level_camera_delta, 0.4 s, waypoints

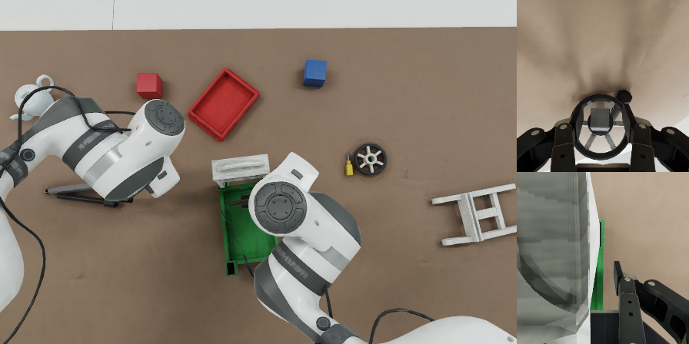R 28 800 37, 0 100 9, 99 -1 13, 29. L -330 828 66, -53 81 -25, 4 -28 -96, 48. Camera 873, 0 99 12, 100 0 0

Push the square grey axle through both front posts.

R497508503501501501471 L498500503501501502459
